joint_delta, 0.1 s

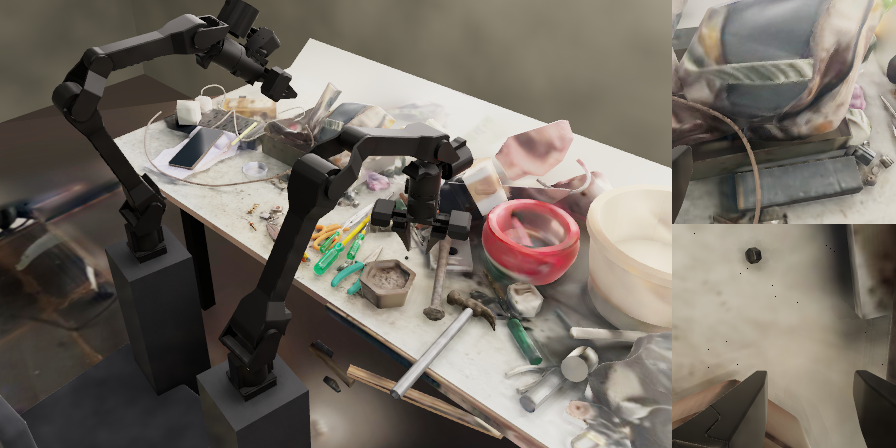R joints 5 121 100 -67 -2 -33, 411 -177 70, 3 3 -100, 62 -78 -1, 32. L joints 0 70 73 -43 0 0, 354 220 282, 76 0 -65, 0 -100 0, 86. Camera -316 -891 872, 48 65 -59, 81 -59 0

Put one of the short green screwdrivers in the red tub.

R601490462526505632499
